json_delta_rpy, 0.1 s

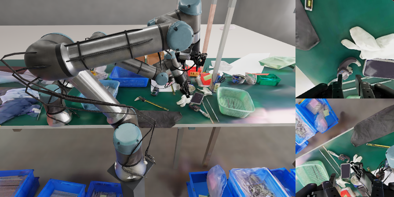R 402 -387 393, 44 4 -90, -11 99 -2, 59. L 607 -329 104, 12 -49 -86, 97 24 0, 29. Camera -325 -636 706, 68 48 -56, 57 -82 0

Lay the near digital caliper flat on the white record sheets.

{"right": {"position": {"x": -0.4, "y": 0.5, "z": 0.2}}, "left": {"grip": 0.34}}
